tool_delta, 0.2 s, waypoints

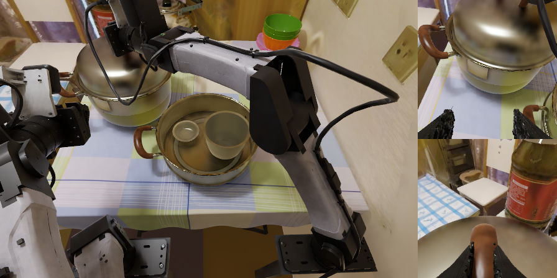R -243 287 550, -70 22 68, 70 5 71, 14. L -265 311 289, -10 46 88, 99 -1 12, 49. Camera 558, 0 81 59, 100 -1 0

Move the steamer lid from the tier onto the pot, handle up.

R508501501500503499486 L500500500501500500501
